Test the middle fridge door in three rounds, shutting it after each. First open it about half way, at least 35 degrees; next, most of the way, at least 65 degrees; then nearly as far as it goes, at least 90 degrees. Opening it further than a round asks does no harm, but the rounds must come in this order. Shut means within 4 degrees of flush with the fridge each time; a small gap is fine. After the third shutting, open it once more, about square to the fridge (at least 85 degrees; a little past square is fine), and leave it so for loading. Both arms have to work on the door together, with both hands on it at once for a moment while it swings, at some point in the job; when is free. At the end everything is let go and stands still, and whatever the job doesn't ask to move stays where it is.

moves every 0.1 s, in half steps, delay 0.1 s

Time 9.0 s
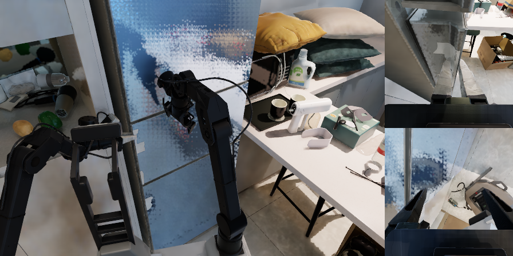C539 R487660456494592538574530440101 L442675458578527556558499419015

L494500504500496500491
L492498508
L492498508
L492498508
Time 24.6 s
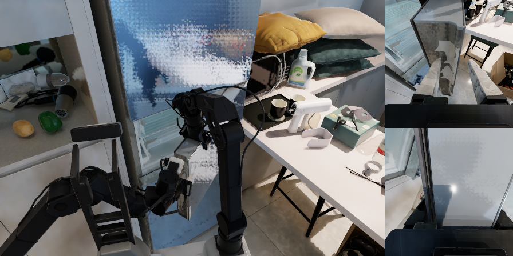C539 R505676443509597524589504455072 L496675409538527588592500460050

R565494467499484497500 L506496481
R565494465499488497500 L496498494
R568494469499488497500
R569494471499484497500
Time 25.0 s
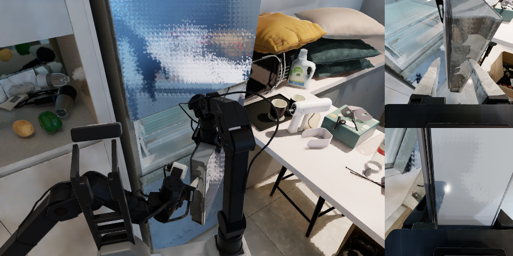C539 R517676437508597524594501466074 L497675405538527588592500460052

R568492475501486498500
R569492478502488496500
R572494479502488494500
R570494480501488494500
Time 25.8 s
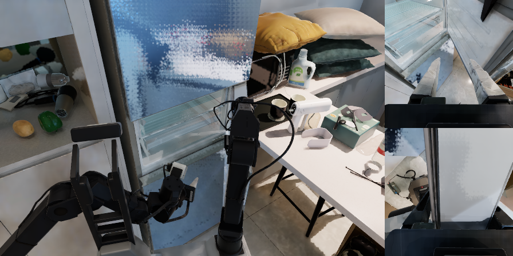C539 R544675430508597525599493492075 L497675405538527589592501460052

R577494494501488492506
R574494495501490492500
R572496501501488492500
R575496504501486492500
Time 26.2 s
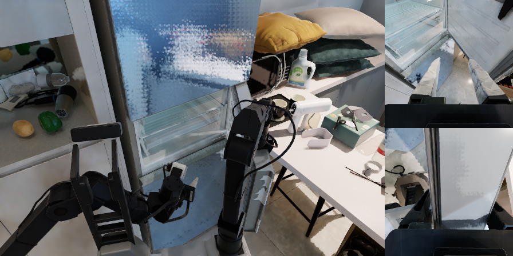C539 R558674428512596526599487504080 L497675405538527589592501460052

R569496506501488492500
R546496505502496496500
R534498506502494496506
R533498504502492496506
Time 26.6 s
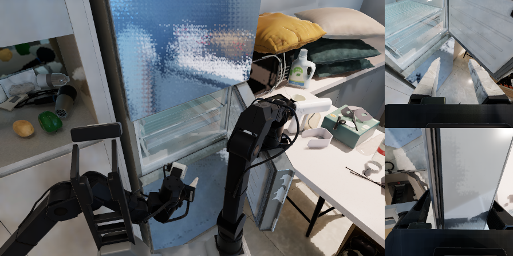C539 R570673429514595527598482512082 L497675405538527589592501460052

R533498504502494496500
R528496506
R524496506501496498500
R520498504501496498500
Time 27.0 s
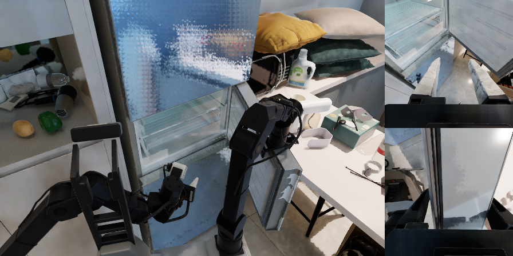C539 R575673430515595528596480517086 L497675405538527589592501460052

R516498503501496498500
R516498503
R515496505503496499500
R514498504
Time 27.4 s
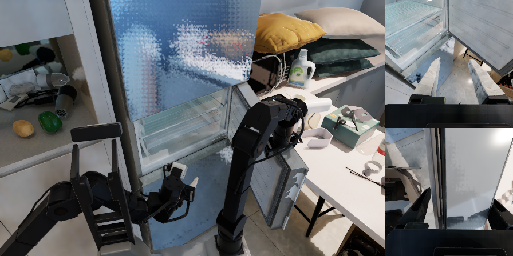C539 R579673430516594529596478520086 L497675405538527589592501460052

R508498501
R504498502
hold
hold
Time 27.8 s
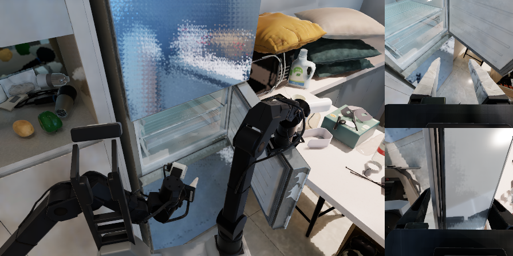C539 R580673430515594529595478520086 L497675405538527589592501460052

hold
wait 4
R487500499500504500500
R476500496499506502500
R449502491498510506500
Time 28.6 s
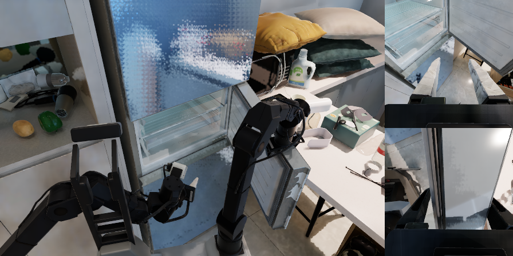C539 R579673431516594530596478518086 L497675405538527589592501460052

R429504489498514510500
R415506489497514512500
R415506489497514512500
R423504493498512510500
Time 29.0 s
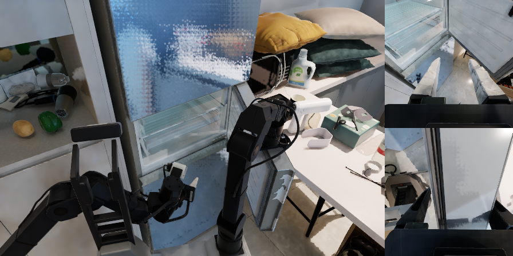C539 R567673430513595528599485506087 L497675405538527589592501460052

R424502495499514508500
R421502496499514508500
R423504497499512508500
R423504501499512508495
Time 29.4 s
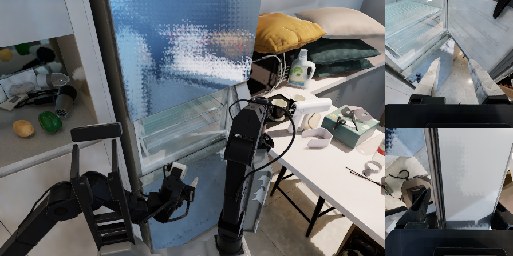C539 R552674430510596526599491493087 L497675405538527589592501460052

R424504504499512506495
R426504505499510506500
R424504509499512506500
R425504511498514506500
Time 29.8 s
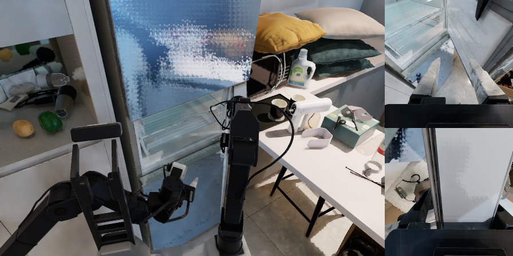C539 R538674432508596526598497480082 L497675405538527589592501460052

R426504514498510506500
R429506517499510506500
R433506519500512504500
R431504522500514504480
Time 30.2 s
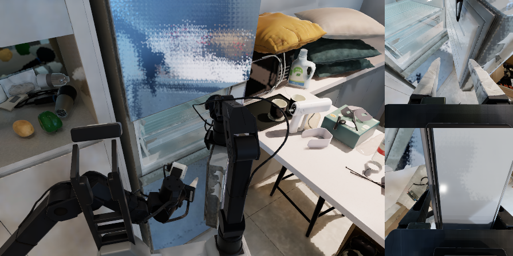C539 R524675435506596526595502469082 L497675405538527589592501460052

R431504524498514504480
R430504526498512504490 L501502503
R433506530500510504492 L502502505
R437506529500510504492 L494500524500502500500
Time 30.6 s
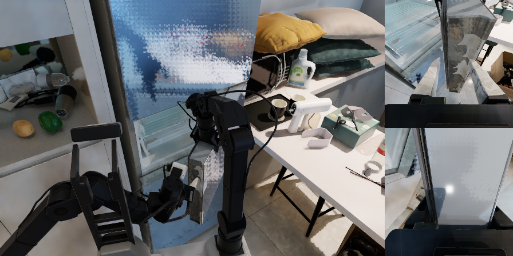C539 R513675439509596525590503457071 L497675405538527589592501460052

R439506530500510504492 L484498541500506500500
R443506530500508504490 L467500551500506500500
R448506530500508504490 L458500547500508500500
R450506529501506503490 L454500537500508500478
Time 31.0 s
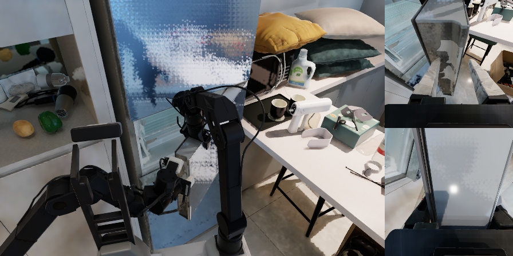C539 R504675444511596524586503449071 L494675412542527586590501456052

R452506529501506503490 L452500529500508500478
R454506530501506503490 L454502526500508500471
R456506531501508503490 L454500526500508500481
R456502531502508505531 L455502528500508500483
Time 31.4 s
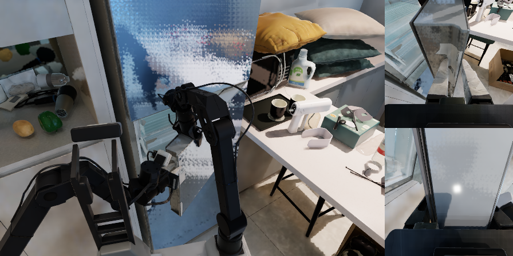C539 R497675448512597523582503443071 L486675417549527583586500450019

R458496532504506506531 L454502530500506500491
R465476526509508510520 L453502532499506502500
R469458521511508514500 L456502531499508502500
R476446516514506517500 L449502537500508500500
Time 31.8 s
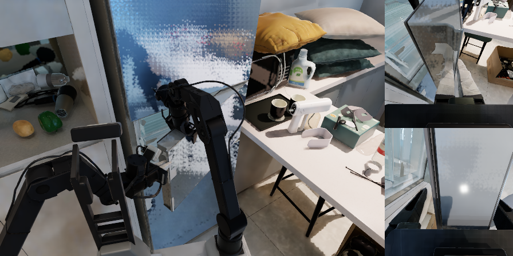C539 R490672454508596527578511439100 L478675422554527579582500443009

R479446513515504520500 L445502541500508500500
R489452504513502516500 L439502550500508500500
R497456501513500515500 L437502554500510500500
R500468500509500510500 L450500544502506501500
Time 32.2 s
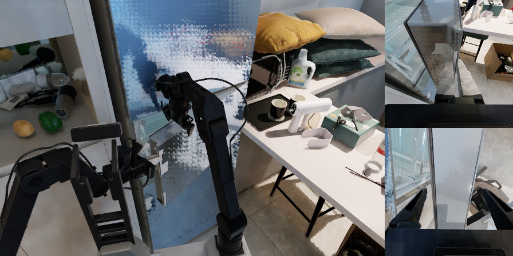C539 R486663456497594535575525439100 L469675429562527574577500436009

R503484497505502504500 L451500546502506501500
R501496498 L448500549500510500500
L440500559500508500500
L438498567500508500500
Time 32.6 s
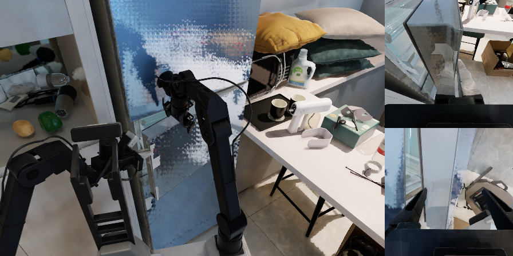C539 R486660456494592538574530440100 L460675437569527568570500429009

L440498568500508500500
L445498566501508498500
L463498545
L471500537500502500500
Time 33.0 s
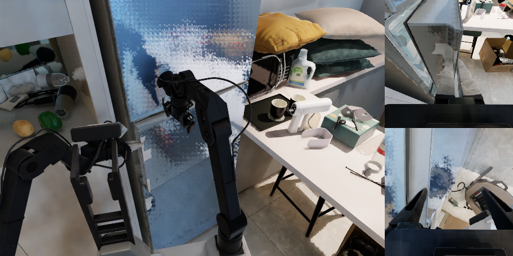C539 R486660456494592538574530440100 L450675448574527562564500423009

L477500533500504500500
L476498535500504500500
L479500532502502501500
L483500530503502499500
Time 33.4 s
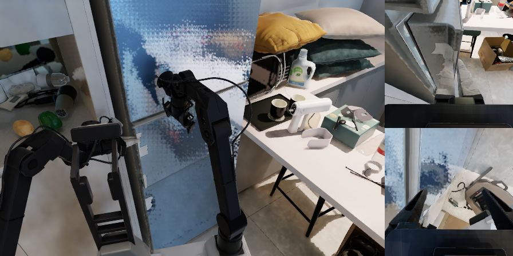C539 R486660456494592538574530439100 L446675453576527558561500421009

L485500524
L487502520500500500500
L487502520
L486502522500500500500
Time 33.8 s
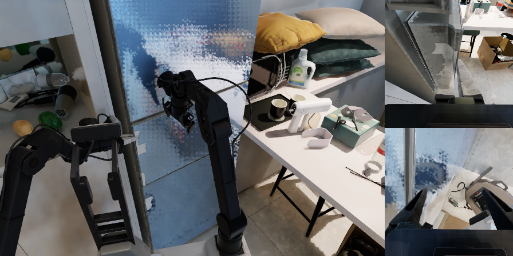C539 R486660456494592538574530439100 L444675456578527557559500419009

L489502521
L494500513
L496500509
L496502509
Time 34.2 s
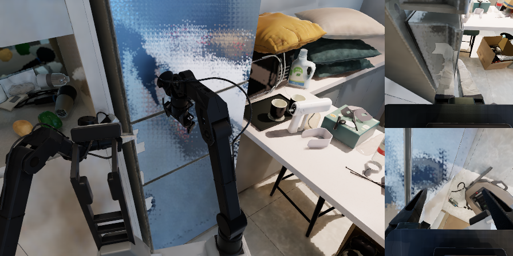C539 R486660456494592538574530439100 L443675457579527556558499418009

L496502509
L496502509
L496502509
L496502509
L496502509
L496502509
L507502494502494501500
L516502479502490501500
L517502477500492500500
L520502474
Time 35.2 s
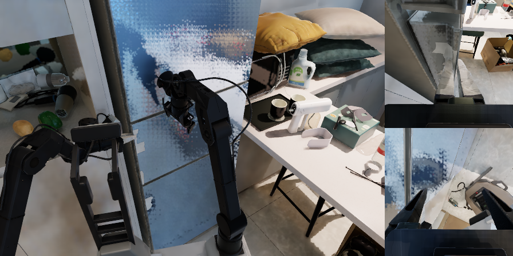C539 R486660456494592538574530439100 L442675458574526562564501423010

L523502473498504499491
L524502469
L526502465496506500491
L528502466496506500491
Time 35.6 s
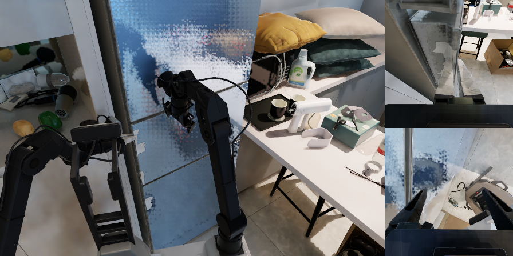C539 R486660456494592538574530439100 L443675457572525565567502425010

L531502463497506501491
L528502466498502499491
L530500465500492500491
L538500458500488500492
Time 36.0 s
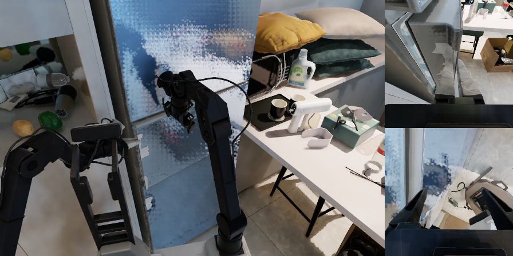C539 R486660456494592538574530439100 L448675450573527563566500424009

L550502445500488500491
L555502443500488500491
L550502450500490500491
R500504500498500499500 L552502451500490500491
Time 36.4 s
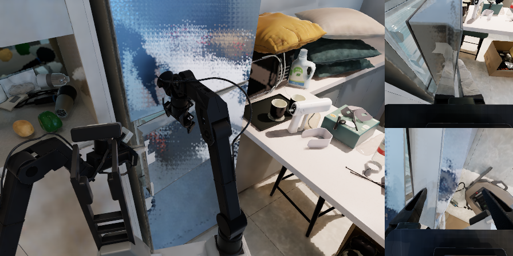C539 R486660456494592538574530439100 L457675440566527570573500432009

R501508498497500497500 L555502450500490500491
R500510500 L553500453500490500491
R503530497491498490500 L555500454500490500491
R507550494486496483500 L559500454501488498491
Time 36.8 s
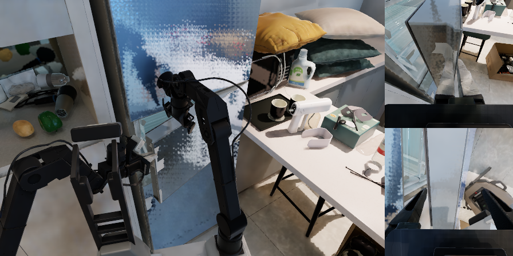C539 R487661456496593537574528439100 L467675431560527575578501438009

R506556492484496482500 L552498461501488498491
R517558481482492481500 L553498464500488500491
R530560472483488479500 L555500465500488500492
R531550474486490483500 L548496471501490498492
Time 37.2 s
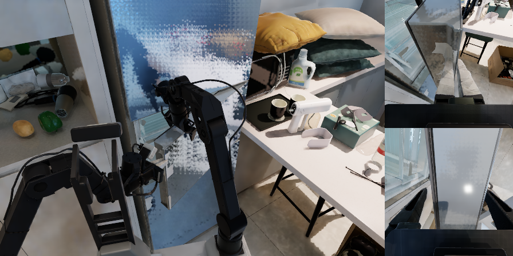C539 R490671454506596528579512440100 L477675423553527581584500445009

R536526472493490491462 L552498470501490498491
R543506471499488497462 L558500466500488500492
R546498470500490500476 L557496470501486498492
R539496476501490503492 L557496468501488498540
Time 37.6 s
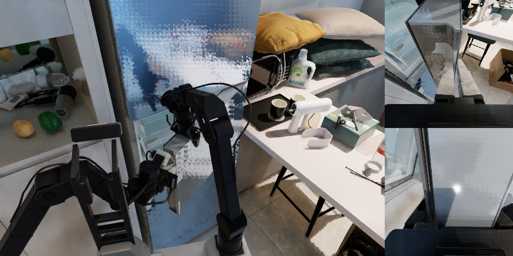C539 R497676447511597523585503447071 L487675417546527585588500452009

R541496476501490503492 L558496466501488498540
R543496475503490503504 L550498456500492500534
R544496478503490503500 L538498447500494500514
R555494474502486501500 L520498463
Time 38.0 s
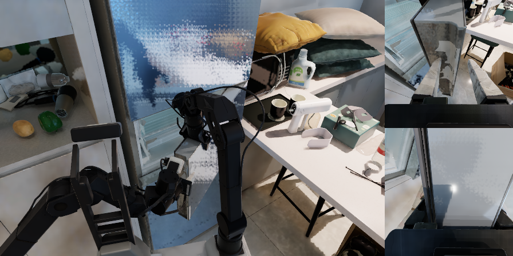C539 R505676443508597524589504454072 L495675410538527589592501461050

R564496469499484497500 L509498480
R564496469499486497500 L499500493
R567496470499488497500 L497500497
R568496473500486496500
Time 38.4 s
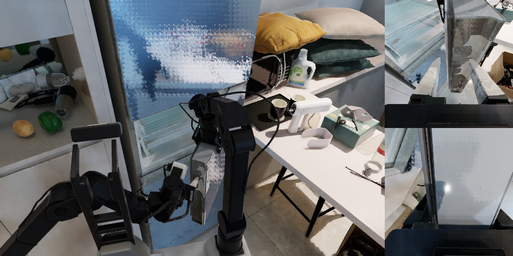C539 R517675437507597524594502466074 L497675405538527589592501461051

R567496477500486496500
R568496479500486496500
R573496482500486496500
R571496483500488496500
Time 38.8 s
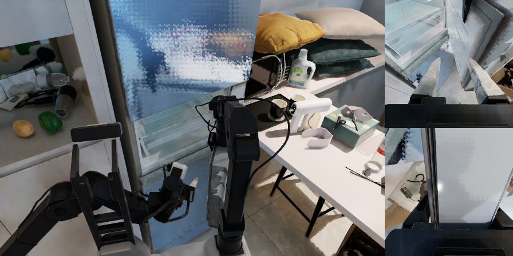C539 R530675433507597524598498480074 L497675405538527589592501461051

R572496485501488494500
R575496489501486494500
R572496490501488494500
R575496493501490492507
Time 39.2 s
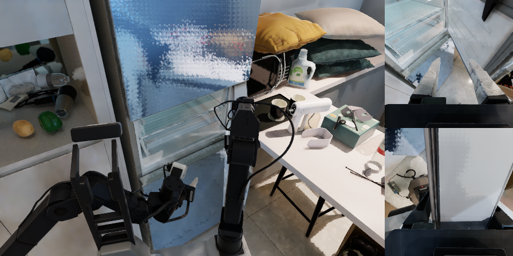C539 R544674430508597524599493492075 L497675405537527589592501461051

R576496496501486492506
R575496498501488492500
R575496502501488492500
R576496505501486492500
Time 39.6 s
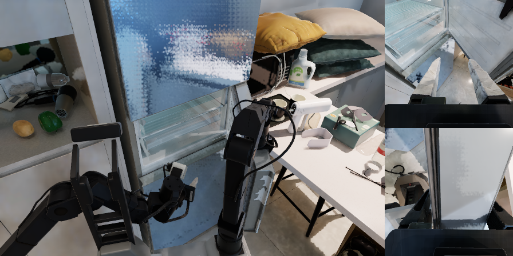C539 R559674428512596526599487504080 L497675405537527589592501461051

R576498507501488492500
R576498511502486490506
R577498514502484490506
R575498513501486492500
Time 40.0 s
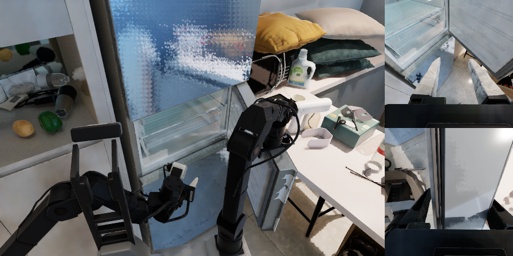C539 R573673429515595528596480517084 L497675405537527589592501461051

R576498516503486493500
R578498521504484491500
R576498520504486491500
R575498524504486491505
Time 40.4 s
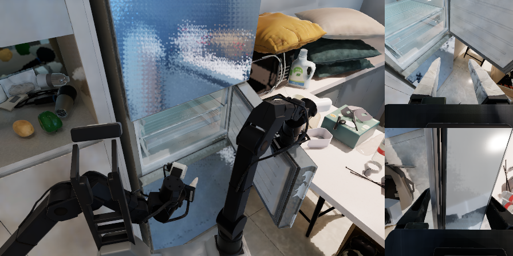C539 R587672432517593532592473528086 L497675405537527589592501461051

R576498526504484491505
R573500527504484491500
R572500529504484491500
R572500531505484489500
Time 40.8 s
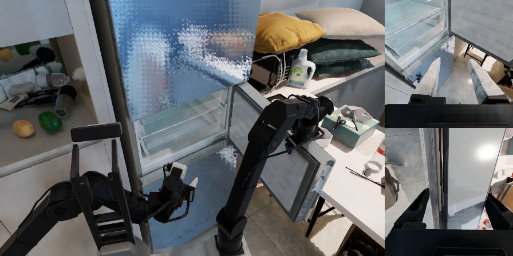C539 R601671437520591537586465538091 L497675405537527589592501461051

R565502531506484492500
R542504518504490495500
R535504515503494497505
R530502515502492496505
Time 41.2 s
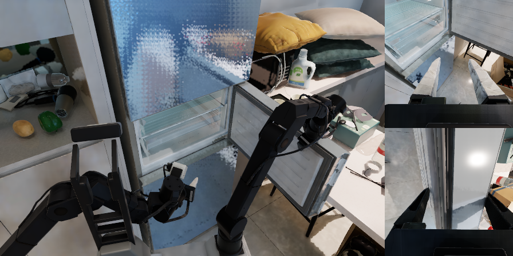C539 R611670442522588542579459545092 L497675405537527589592501461051

R531502518502492496500
R528502516502494496500
R525502513503494497500
R518502510503494499500
